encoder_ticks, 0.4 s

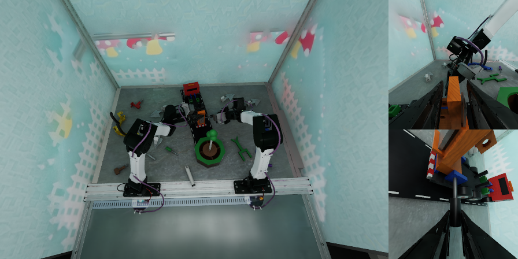R joints 7 115 66 -3 -45 -96, 439 -131 56, 35 76 -55, 72 17 68, 18. L joints -27 119 59 60 51 2, 392 -37 162, 21 -98 2, -98 -21 -4, 41. Camera -148 6 953, 48 0 -88, -2 -100 -1
2130,3352,2798,2018,1534,953,18,1746,3403,2724,2736,2631,2066,41

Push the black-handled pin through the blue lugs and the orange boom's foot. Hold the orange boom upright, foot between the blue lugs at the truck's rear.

2172,3345,2785,2047,1541,992,0,1750,3406,2726,2714,2635,2044,41
